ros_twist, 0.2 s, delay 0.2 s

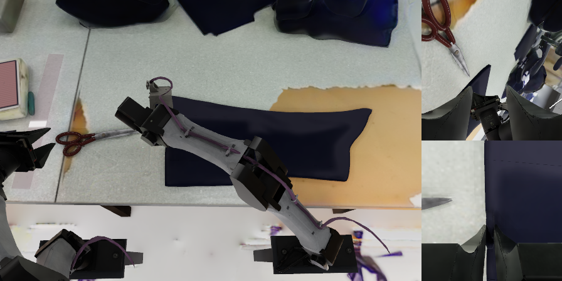R 333 102 25, 52 -2 -85, 3 -100 5, 9. L 272 382 157, 79 -12 -60, 60 3 80, 40. Camera -10 8 852, 37 -4 -93, -2 -100 4

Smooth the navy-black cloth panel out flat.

right_twist: {linear: {x: -0.002, y: 0.003, z: 0.000}, angular: {x: 0.03, y: 0.03, z: 0.00}}
right_gripper: {position: 0.000}
left_twist: {linear: {x: 0.000, y: 0.000, z: 0.000}, angular: {x: 0.00, y: 0.00, z: 0.00}}
left_gripper: {position: 0.040}
